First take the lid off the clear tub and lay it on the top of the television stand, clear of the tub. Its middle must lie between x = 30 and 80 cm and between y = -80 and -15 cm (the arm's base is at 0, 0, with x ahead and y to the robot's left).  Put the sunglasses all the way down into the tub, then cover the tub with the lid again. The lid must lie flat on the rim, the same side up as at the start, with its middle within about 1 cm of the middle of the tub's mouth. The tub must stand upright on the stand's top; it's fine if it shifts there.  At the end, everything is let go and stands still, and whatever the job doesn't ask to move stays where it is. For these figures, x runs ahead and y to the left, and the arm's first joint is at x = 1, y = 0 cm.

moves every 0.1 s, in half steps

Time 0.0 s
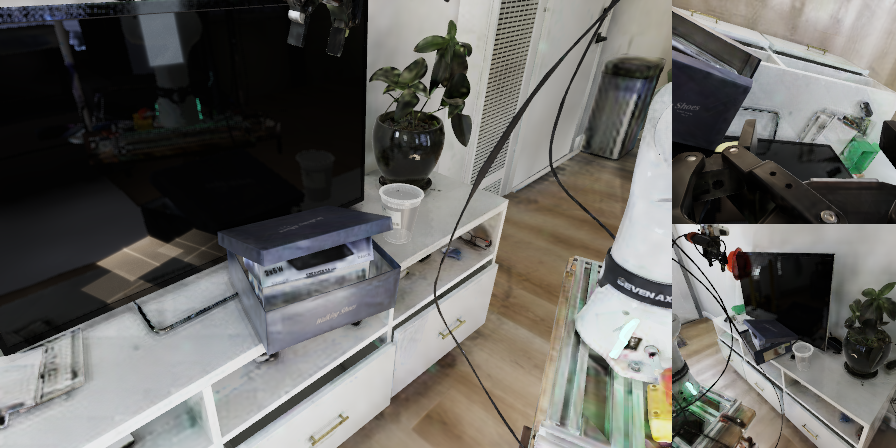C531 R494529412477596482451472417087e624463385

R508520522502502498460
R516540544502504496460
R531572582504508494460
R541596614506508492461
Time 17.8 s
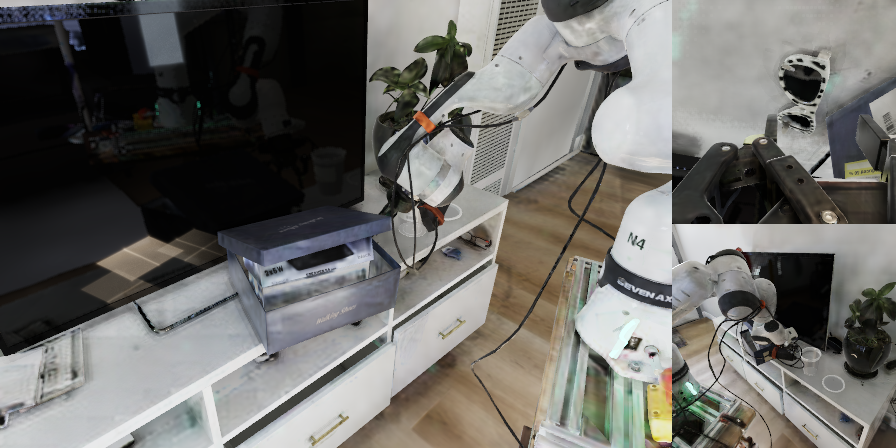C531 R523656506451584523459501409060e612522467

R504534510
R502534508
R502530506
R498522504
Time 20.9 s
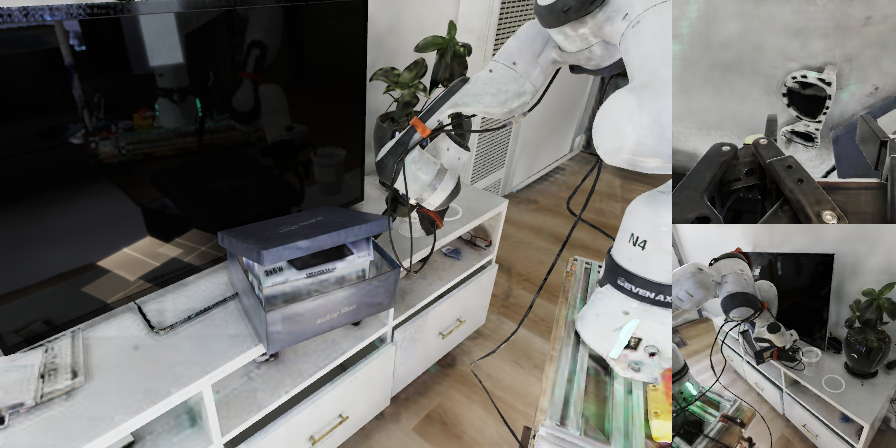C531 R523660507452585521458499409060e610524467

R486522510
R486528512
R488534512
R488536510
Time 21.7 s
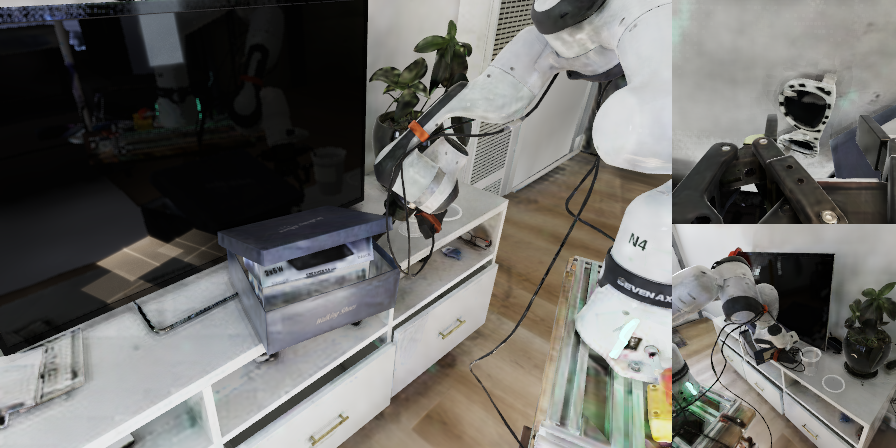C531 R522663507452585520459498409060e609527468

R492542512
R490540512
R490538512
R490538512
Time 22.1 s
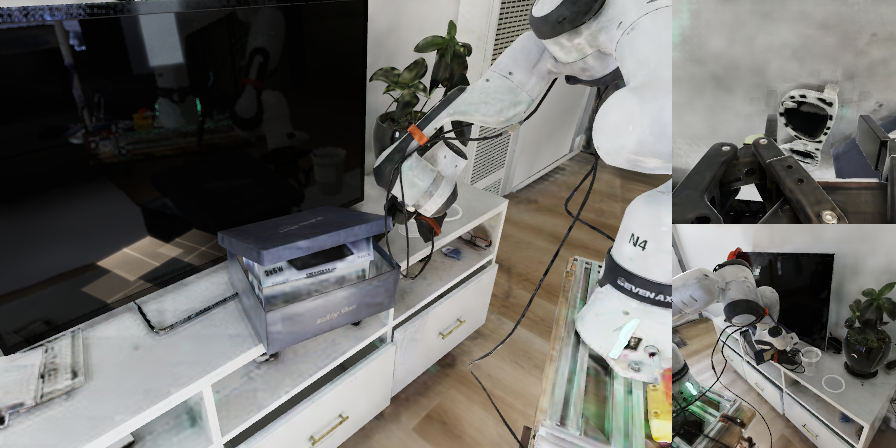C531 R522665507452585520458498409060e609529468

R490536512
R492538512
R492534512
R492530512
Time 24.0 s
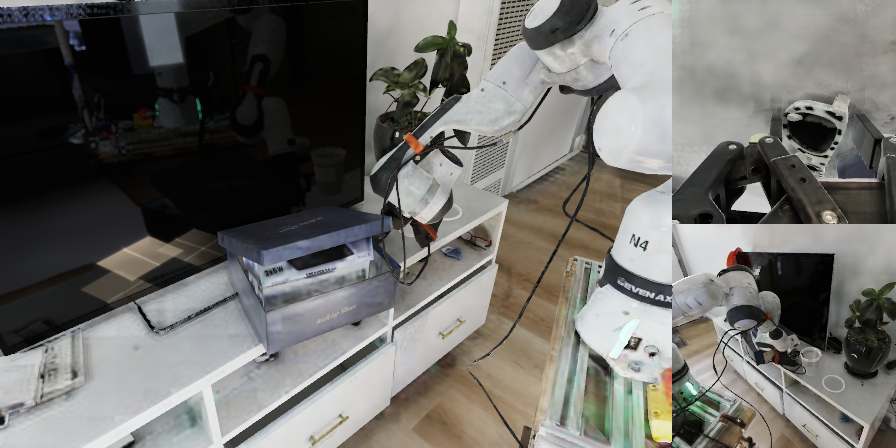C531 R521669508452585521459500409052e607533469

R504496498500500500460
R508494498500500500460
R508492498500500498460
R510492498498500498460
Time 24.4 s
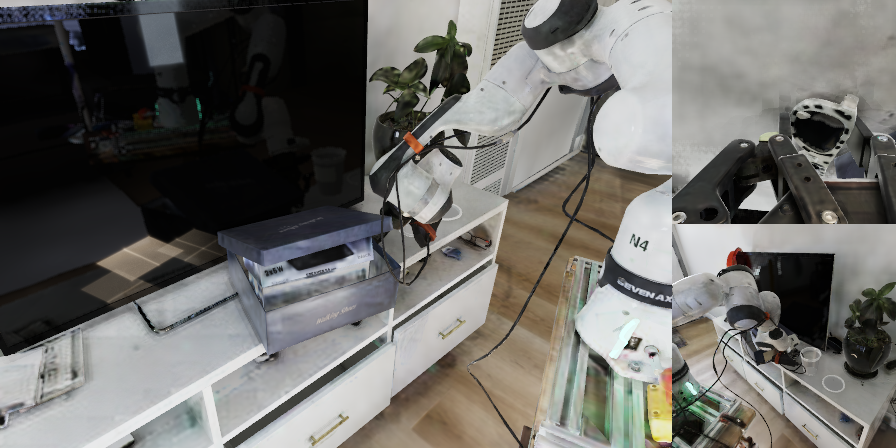C531 R520669508452585521460500408043e607533469

R510492498498500498460
R510492498498500498460
R510492498
R510492498
R510492498
R510492496
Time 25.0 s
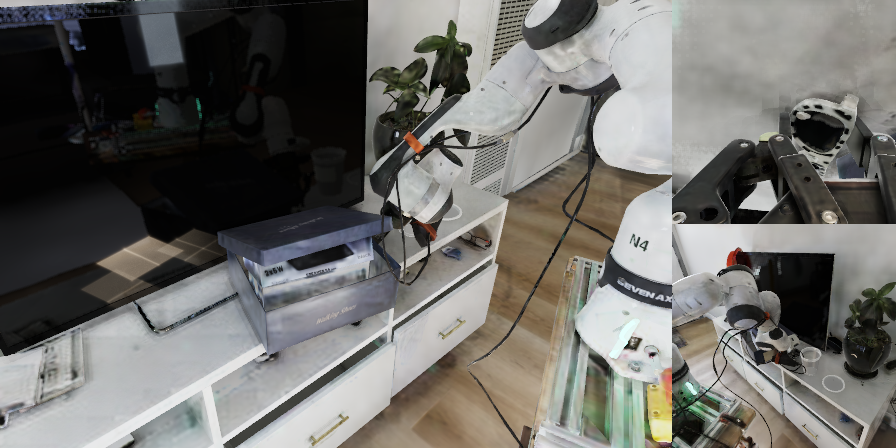C531 R521669508452585521460500409043e607533469

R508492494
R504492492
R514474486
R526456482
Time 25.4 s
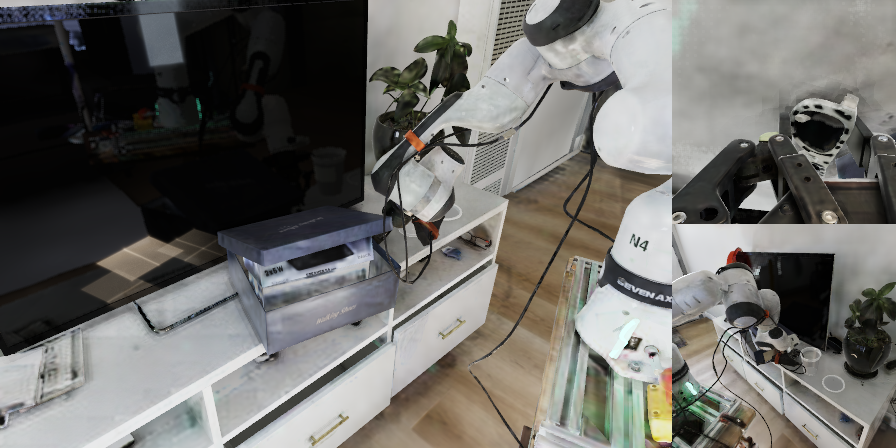C531 R522668508453586521460500408043e608530468

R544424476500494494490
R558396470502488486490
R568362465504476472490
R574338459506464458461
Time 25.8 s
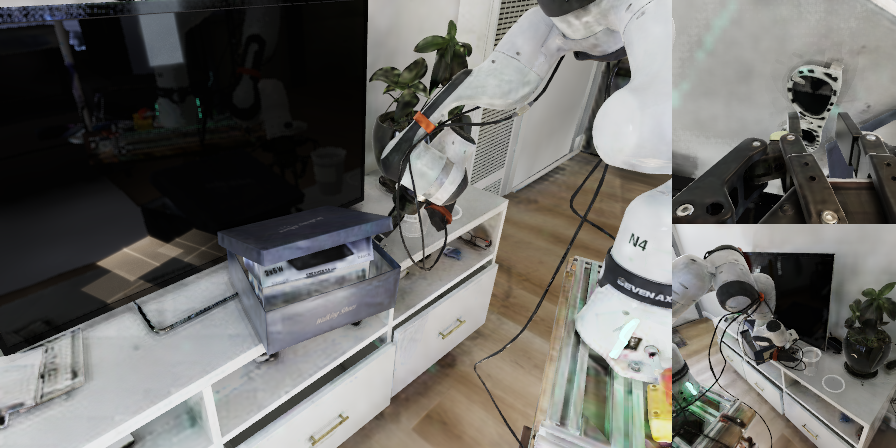C531 R530657505458589518466503406027e607514463

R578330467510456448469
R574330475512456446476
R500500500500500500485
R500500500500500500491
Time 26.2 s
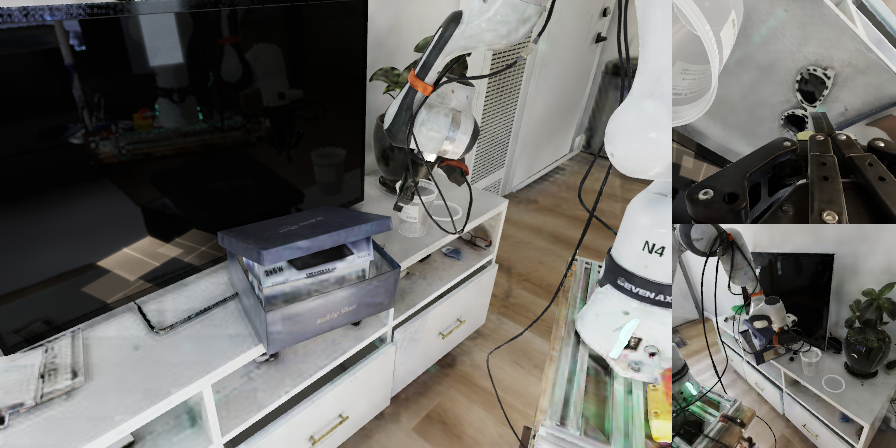C531 R538636503474595516484513402000e592488443

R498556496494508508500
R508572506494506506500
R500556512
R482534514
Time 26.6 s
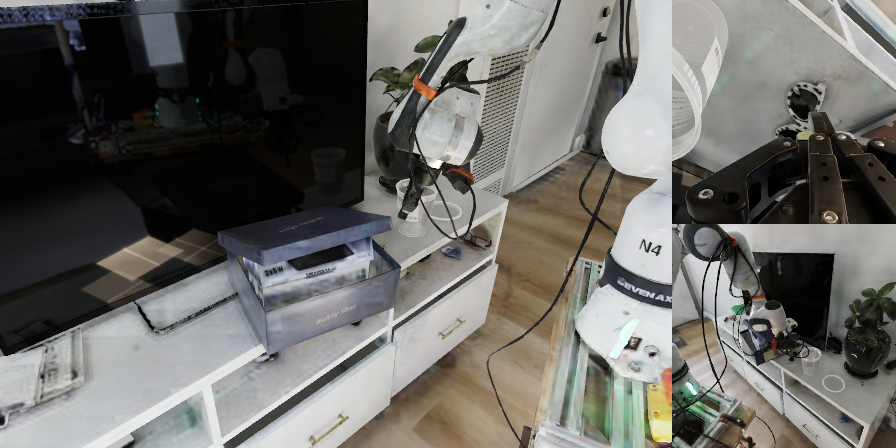C531 R542642502474596513479508403000e595490446

R474522512504496506500
R474518512504496506500
R482520508
R494520506
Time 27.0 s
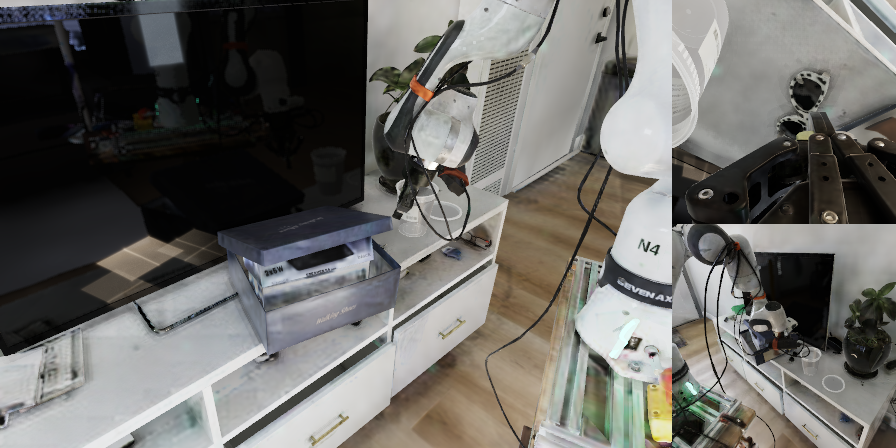C531 R538643503472595515480509402000e595492448

R500516504
R502510502
hold
R498496498
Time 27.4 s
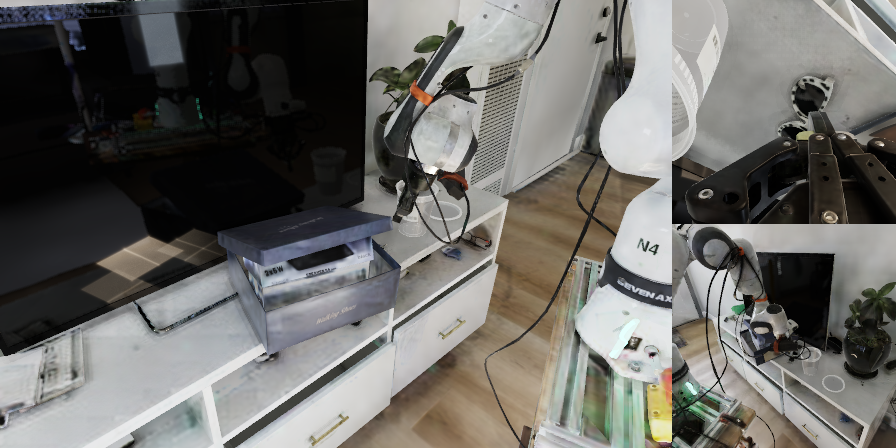C531 R539645504471595515480509402000e596494450

R500494496
R500494496
R502494498
R504494498
R504494498
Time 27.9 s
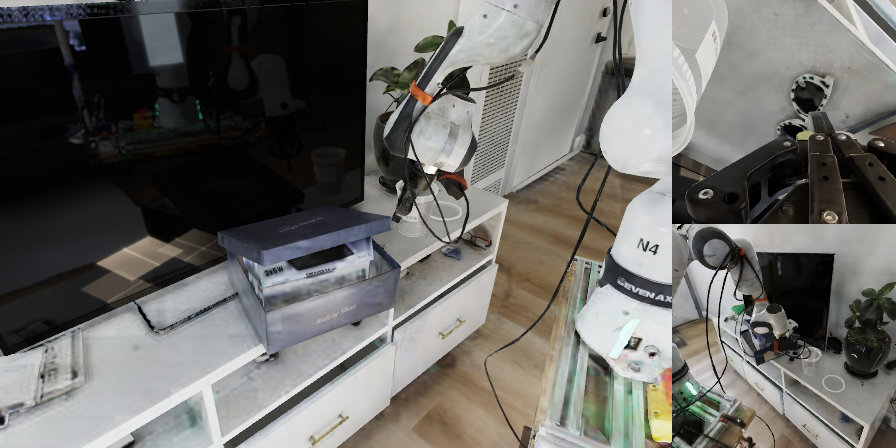C531 R538645504471595515481509402000e597494450

R496510498500508506540
R486526498498514516540
R474552496496524528540
R468578496494530536540
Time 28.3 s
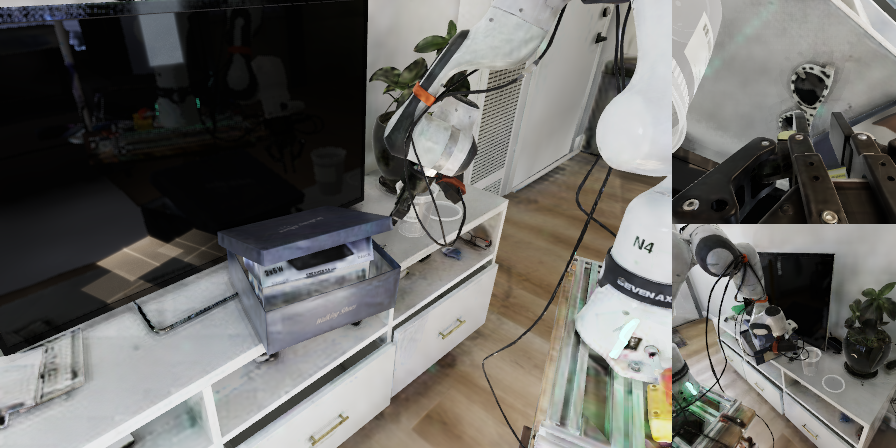C531 R536646503465592517475508403027e603499455

R466592500494534538538
R460598506494534538528
R456594516494528532518
R452588524496522524508
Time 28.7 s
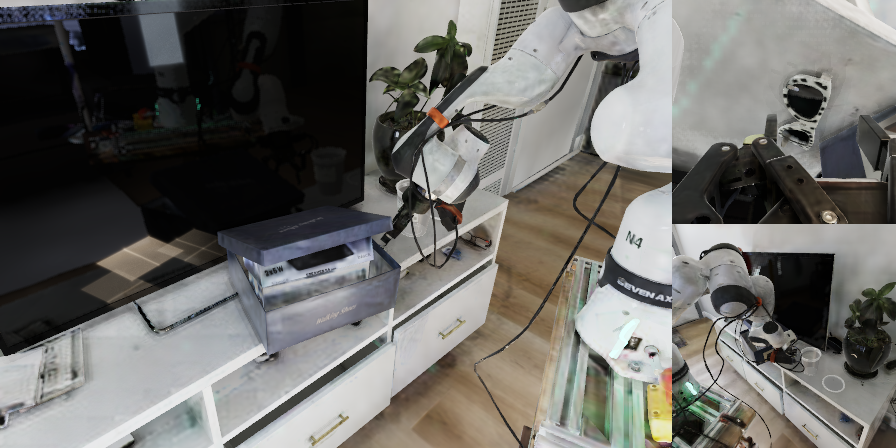C531 R533658503454586520463501407060e617519466

R458576528496514516500
R462564528498510508500
R470544522500506504500e478552510
R478530514
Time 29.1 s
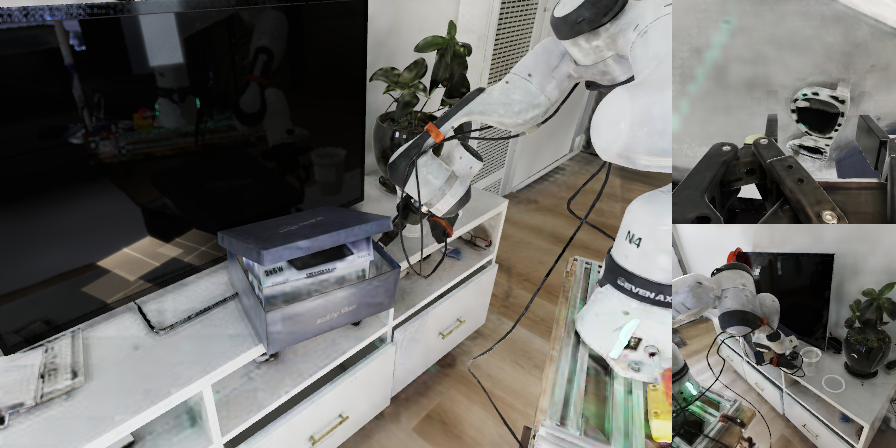C531 R529664506450584521458498409060e619531469

R486522506
R494520502
R498520500
R498518500
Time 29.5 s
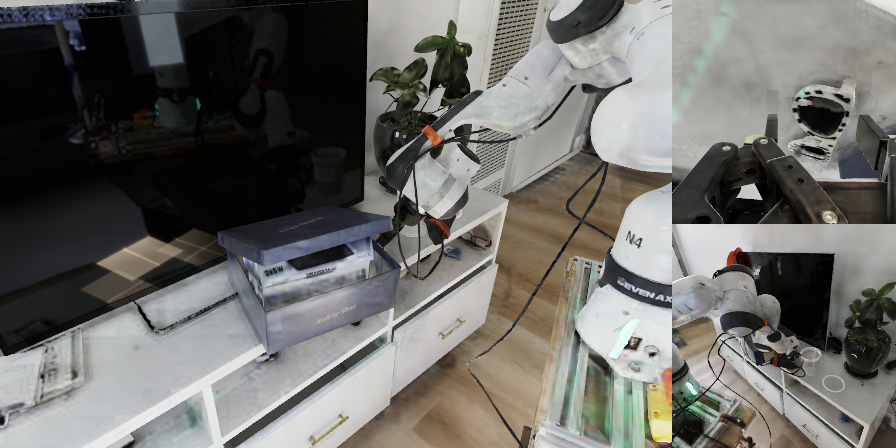C531 R528666507450584522458499409060e618532469

R498514498
R498506500
hold
hold
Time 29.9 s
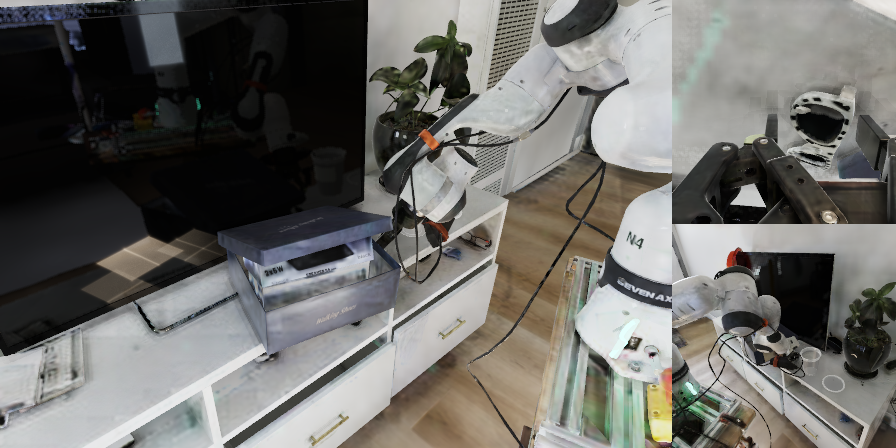C531 R527667507451584522458499409060e616533469

R504498500
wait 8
R500498496
R500498496
R498498496
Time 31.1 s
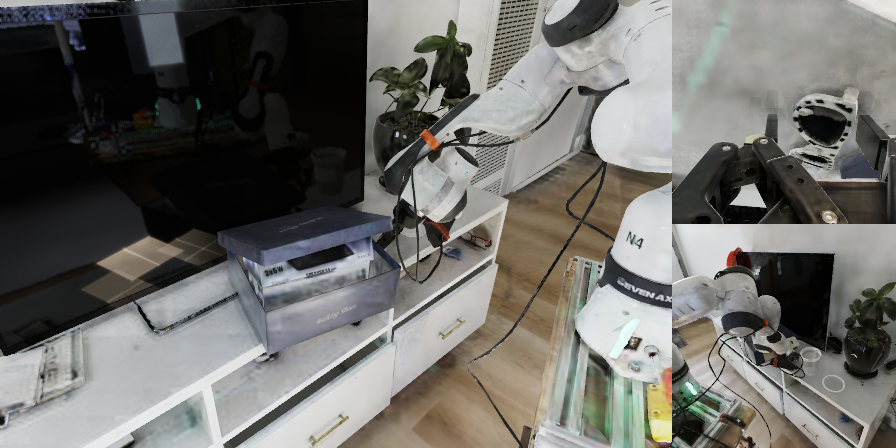C531 R528667507451584522458499409060e616533469

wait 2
R498496500
R498496502
R496500500
R492502498500498498500
R492506498
R490508496
R490510496
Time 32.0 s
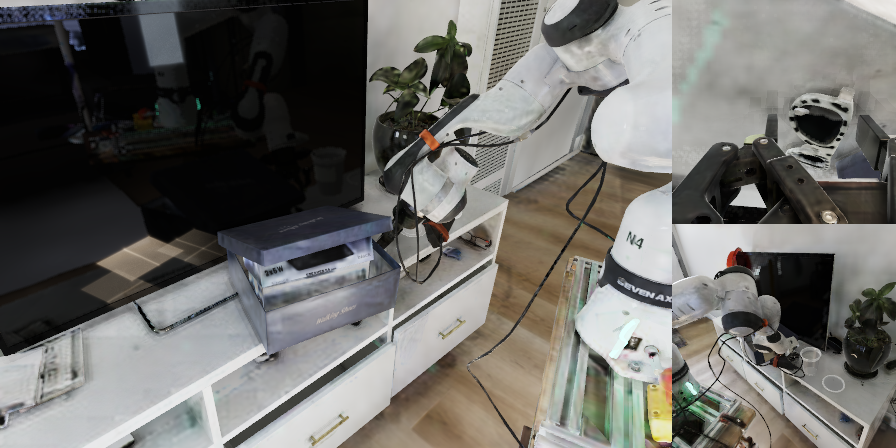C531 R527667506451584522458499409060e616533469

R492512498
R494516500
R496518502
R496520502
R496522502
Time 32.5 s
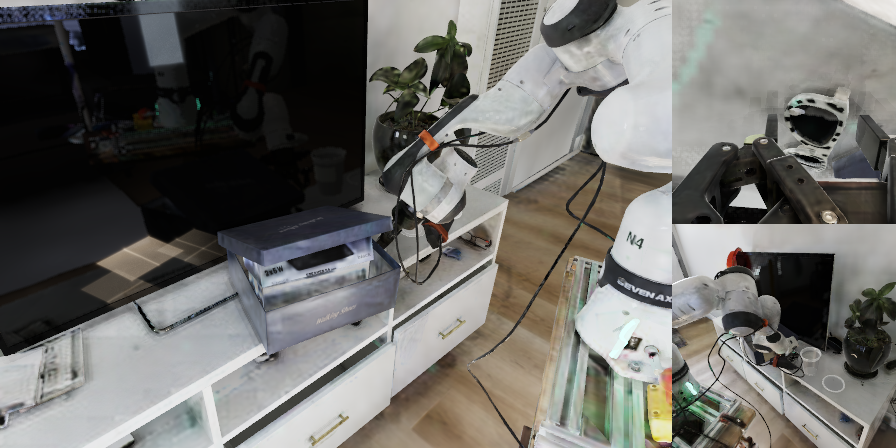C531 R527668506450584521458499409060e616533469

R498522504
R498520506
R498518508e480506500
R498516508
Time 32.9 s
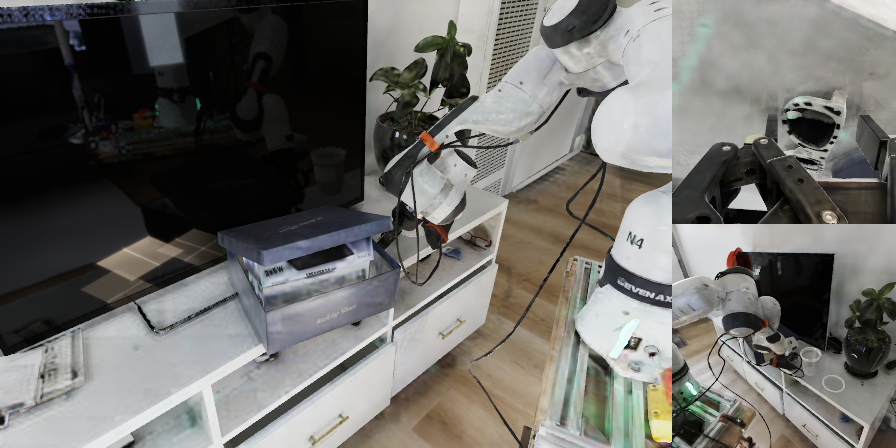C531 R527668505450584521459498409060e616534469

R498516508
R496514506
R494508506
R496506504
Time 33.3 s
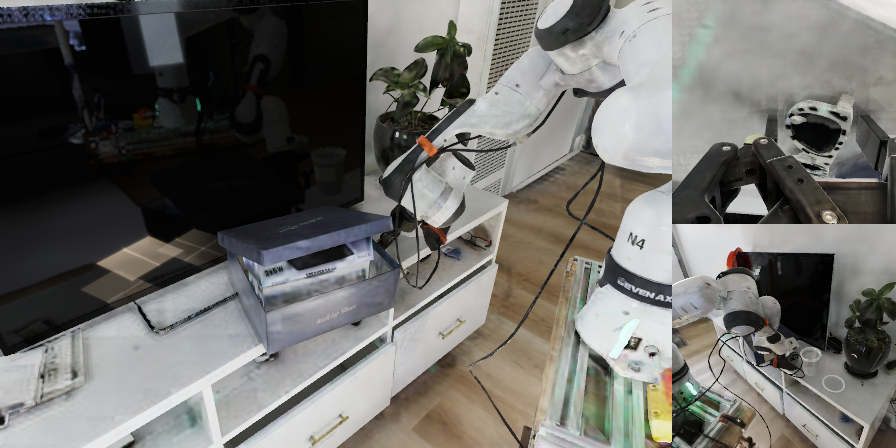C531 R526670506451584522458499409060e614534469

R500506502
R504506498
R500500500
hold
hold
R500498498
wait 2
R504496496
R506494494
R506494494500500500495
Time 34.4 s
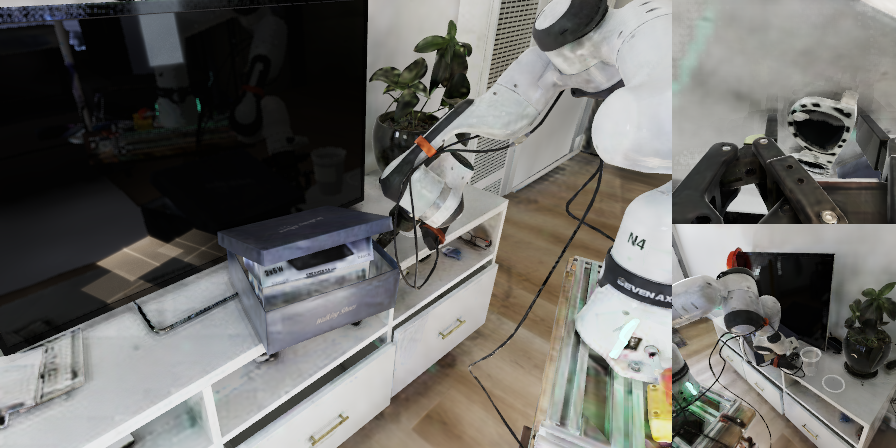C531 R526670507451584522458500409060e613534469

R506494494500500500495
R506494494500500500491
R508494494500500500495
R508496494500500500460
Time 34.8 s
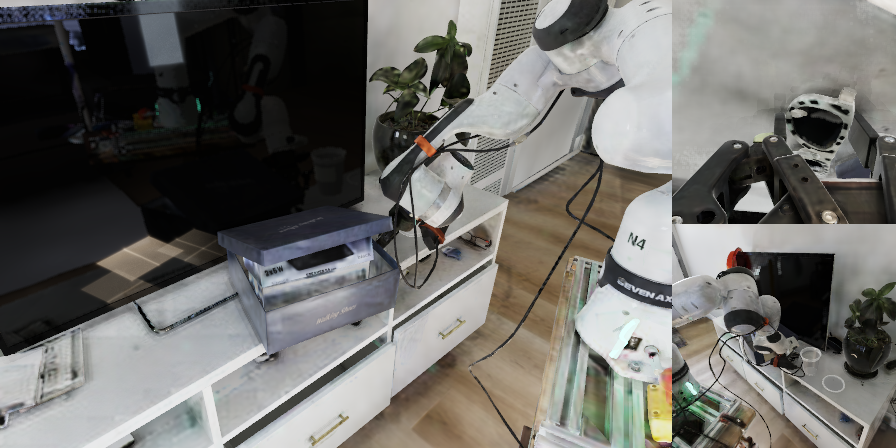C531 R525669507451584522458500409048e613534469

R510496494500500500460
R510496496500500500460
R510498496500500500460
R510498496500500500460
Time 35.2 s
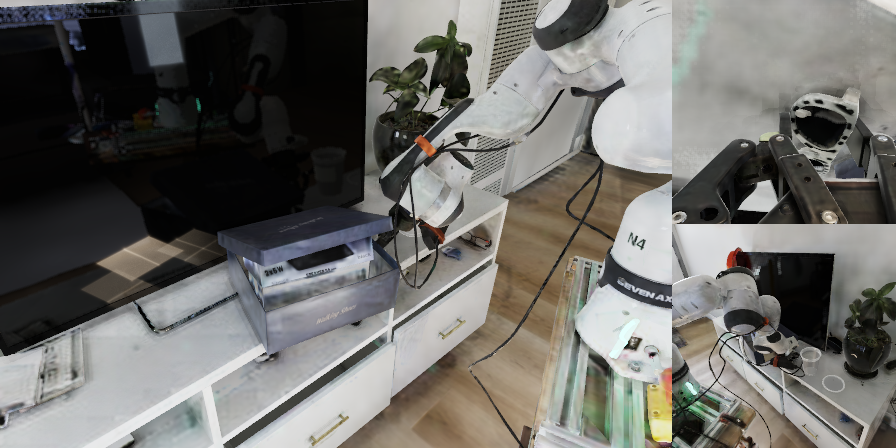C531 R525669507451584522458500409043e613534469

R510498496500500500460
R510498496
R510498496
R510498496
R510498496
R510498496
R510498496
R510498496
R510498496
R510498496
R510498496
R510498496
R510498496
R510498496
R510498496
R514480492
R518464488
R526440482500498496490
R528420480502496494490
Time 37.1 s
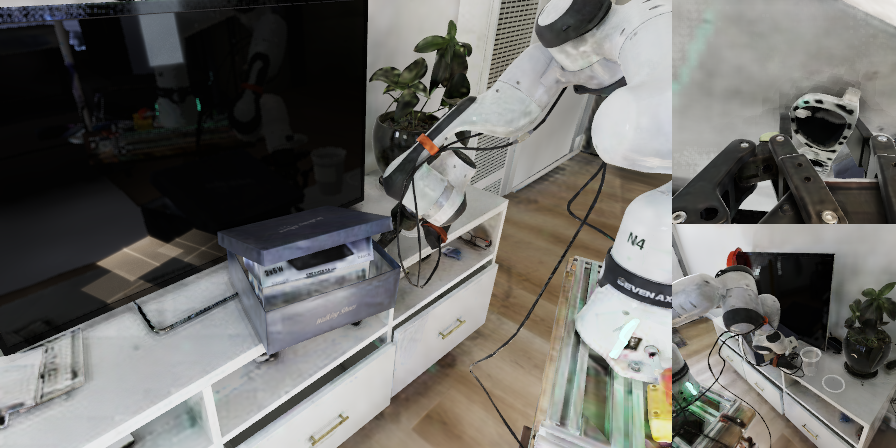C531 R527667506451585522459500409043e613530469

R538388476504486482490
R548366470504478472490
R558348466504470460490
R568336463506462452490
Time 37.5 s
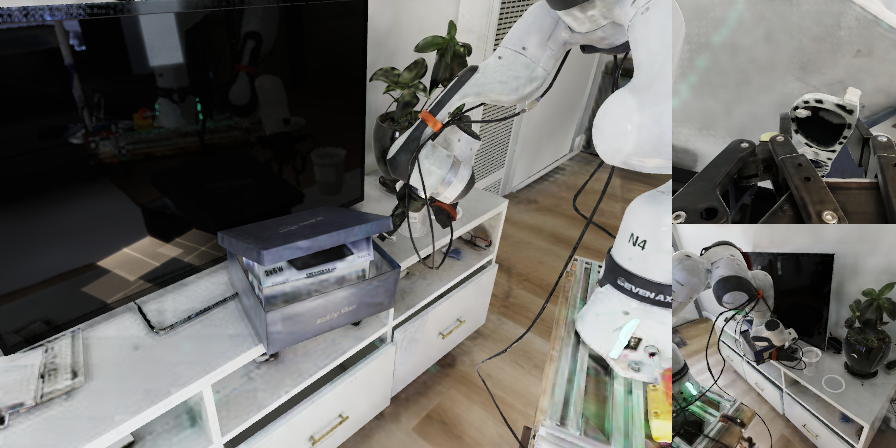C531 R532654504459589519468505405043e608511462

R570334473510460446490
R568340479510460446490
R550374480508470460490
R540394484506474464490
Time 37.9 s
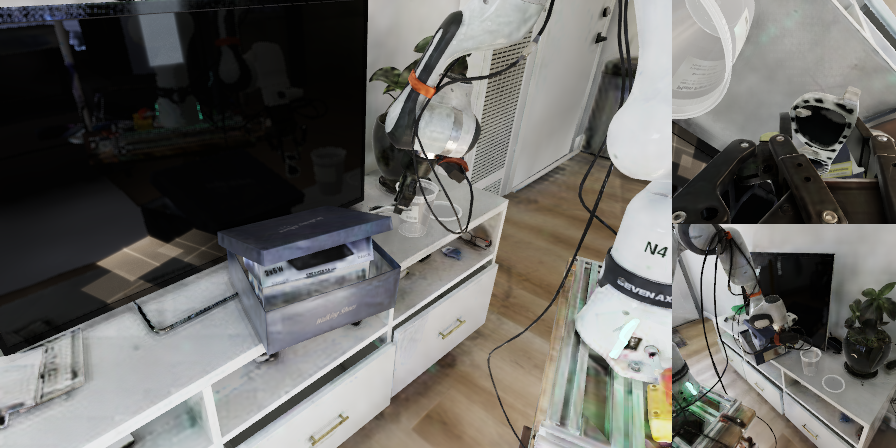C531 R539634505478596518489516402043e590486439

R534430482502480474490
R544436494502474464490
R548436512504468456490
R548428530504460448490
